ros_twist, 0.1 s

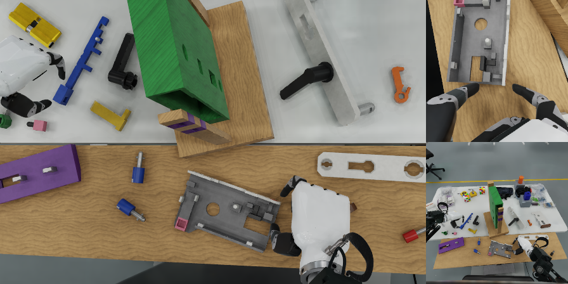R 275 -95 41, -2 52 -85, 98 -15 -12, 42, tips -3 104 205, -4 166 212, -13 120 143, -34 125 144, -52 130 146. L 427 296 51, -13 -15 -98, 92 -38 -6, 41, tips 10 104 207, 12 165 213, 20 119 144, 41 125 145, 59 131 146. Camera 317 -162 859, 6 22 -97, 12 -97 -21

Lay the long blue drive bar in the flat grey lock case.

right_twist: {linear: {x: 0.000, y: 0.000, z: 0.000}, angular: {x: 0.00, y: 0.00, z: 0.00}}
right_gripper: {position: 0.041}
right_thumb: {thumb_x: 0.000, thumb_y: 0.000, thumb_z: 0.000}
right_index: {index_x: 0.000, index_y: 0.000, index_z: 0.000}
right_middle: {middle_x: 0.000, middle_y: 0.000, middle_z: 0.000}
right_ring: {ring_x: 0.000, ring_y: 0.000, ring_z: 0.000}
right_little: {little_x: 0.000, little_y: 0.000, little_z: 0.000}
left_twist: {linear: {x: 0.000, y: 0.000, z: -0.021}, angular: {x: 0.00, y: 0.00, z: 0.00}}
left_gripper: {position: 0.040}
left_thumb: {thumb_x: 0.000, thumb_y: 0.000, thumb_z: 0.000}
left_index: {index_x: 0.000, index_y: 0.000, index_z: 0.000}
left_middle: {middle_x: 0.000, middle_y: 0.000, middle_z: 0.000}
left_ring: {ring_x: 0.000, ring_y: 0.000, ring_z: 0.000}
left_little: {little_x: 0.000, little_y: 0.000, little_z: 0.000}
